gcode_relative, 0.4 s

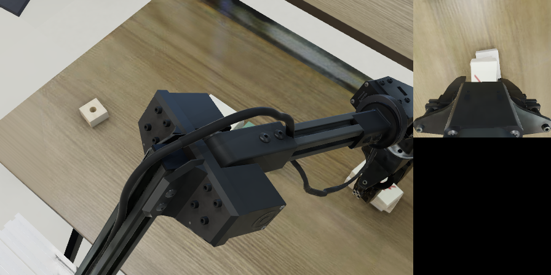R 380 -146 49, 0 0 -100, 97 -24 0, 37. Camera 34 -156 617, 40 32 -86, 63 -78 0

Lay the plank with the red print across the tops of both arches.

G91 G1 X0.2 Y0.7 Z3.4 A-0.3 B-0.2 C0.1 S0.0
